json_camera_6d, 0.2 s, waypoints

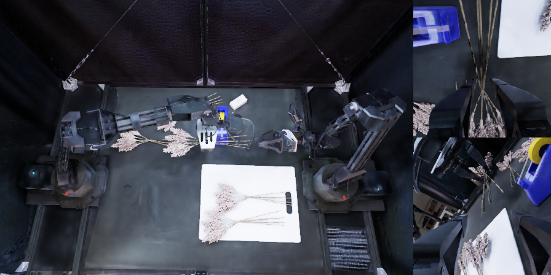R 190 14 899, -100 0 1, 1 -27 96, 54. L -2 11 896, 6 45 89, 1 89 -45, 19. Camera 971, 0 -34 -94
{"right": {"position": [0.190, 0.014, 0.899], "rotation": [-0.003, -0.962, -0.272, 0.011, -0.272, 0.962], "gripper": 0.054}, "left": {"position": [-0.002, 0.011, 0.896], "rotation": [0.998, -0.034, -0.050, 0.008, 0.894, -0.447], "gripper": 0.019}}

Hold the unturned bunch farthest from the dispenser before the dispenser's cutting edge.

{"right": {"position": [0.189, 0.014, 0.899], "rotation": [0.004, -0.961, -0.278, 0.009, -0.278, 0.961], "gripper": 0.055}, "left": {"position": [-0.001, 0.011, 0.894], "rotation": [0.998, -0.029, -0.051, 0.003, 0.894, -0.447], "gripper": 0.000}}
